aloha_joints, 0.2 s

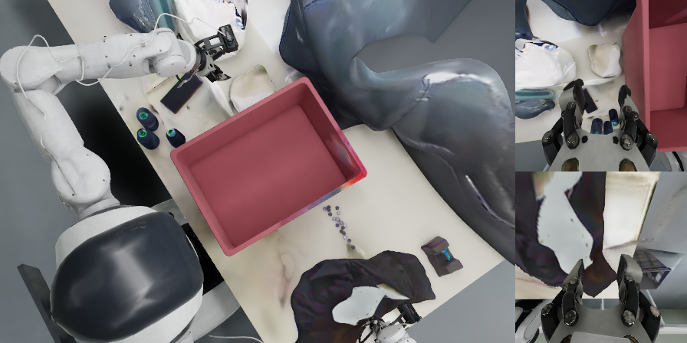R joints -8 -41 -20 -42 11 -9 58, 462 -508 72, 4 0 -100, 4 -100 0, 59. L joints 13 1 -14 -111 -1 10 -50, 438 425 321, 53 -7 -85, -14 -99 -1, 59. Camera 289 -59 1477, 7 14 -99, 86 -51 -1
[0.229, 0.020, -0.250, -1.937, -0.010, 0.183, -0.879, 0.49, -0.136, -0.717, -0.354, -0.731, 0.189, -0.151, 1.009, 0.49]

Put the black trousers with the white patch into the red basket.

[0.229, 0.020, -0.250, -1.937, -0.010, 0.183, -0.879, 0.50, -0.153, -0.728, -0.354, -0.711, 0.192, -0.160, 0.998, 0.50]
